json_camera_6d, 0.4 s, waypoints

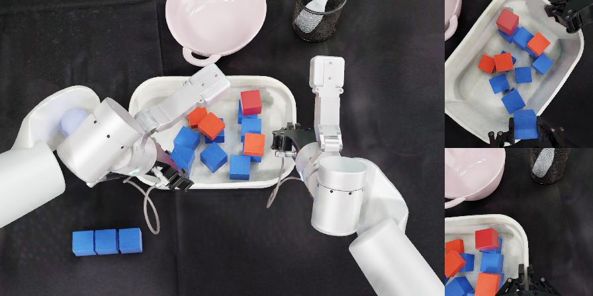R 111 -28 1127, -12 -34 93, 99 3 14, 4. L -73 25 1058, 26 12 96, 65 71 -27, 29. Camera 1110, 0 -35 -94
{"right": {"position": [0.111, -0.028, 1.127], "rotation": [0.080, -0.941, -0.329, 0.989, 0.034, 0.142], "gripper": 0.004}, "left": {"position": [-0.073, 0.025, 1.058], "rotation": [0.714, -0.691, -0.112, 0.649, 0.713, -0.267], "gripper": 0.029}}

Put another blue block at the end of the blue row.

{"right": {"position": [0.111, -0.028, 1.127], "rotation": [0.080, -0.941, -0.329, 0.989, 0.035, 0.142], "gripper": 0.000}, "left": {"position": [-0.095, 0.085, 1.044], "rotation": [0.881, -0.424, -0.212, 0.346, 0.880, -0.325], "gripper": 0.000}}
